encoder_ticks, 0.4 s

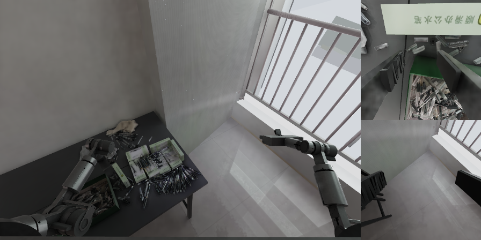R joints 107 -69 -69 -78 14 54 -10, 702 -503 236, 73 2 -68, 1 -100 -2, 96. L joints 60 88 -96 -58 11 88 37, 563 466 95, 4 3 -100, -74 -67 -5, 43. Torso joints 340. Base. Camera 58 -1 1055, 70 3 -72, 1 -100 -3
3260,1258,1260,1164,2209,2659,1930,96,2727,3045,954,1394,2169,3044,2466,43,340,0,0,2048

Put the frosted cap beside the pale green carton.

3260,1258,1260,1164,2209,2659,1930,96,2738,3047,954,1334,2169,3092,2473,42,340,0,0,2048
